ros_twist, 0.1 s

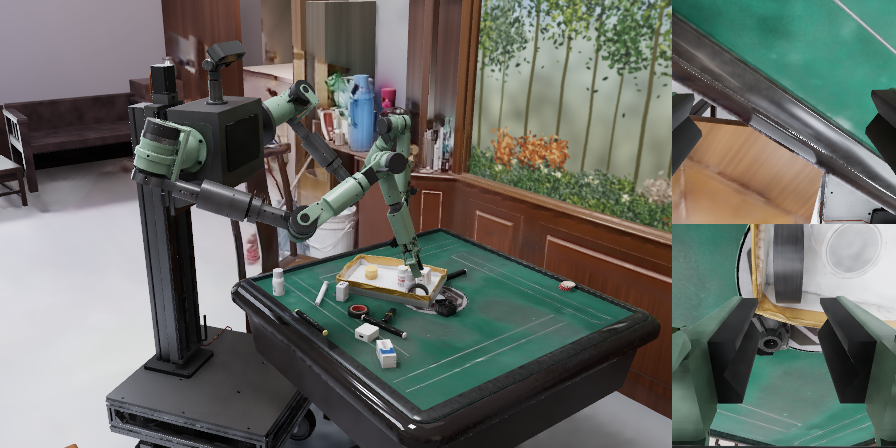R 582 -12 112, 34 6 -94, -8 100 3, 30. L 421 437 107, 3 -4 -100, 2 -100 4, 75. Camera 936 -1678 866, -32 88 -34, 94 34 0

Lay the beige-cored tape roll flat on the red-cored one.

right_twist: {linear: {x: 0.009, y: -0.013, z: -0.055}, angular: {x: 0.00, y: 0.00, z: 0.00}}
right_gripper: {position: 0.031}
left_twist: {linear: {x: 0.000, y: 0.000, z: 0.000}, angular: {x: 0.00, y: 0.00, z: 0.00}}
left_gripper: {position: 0.075}
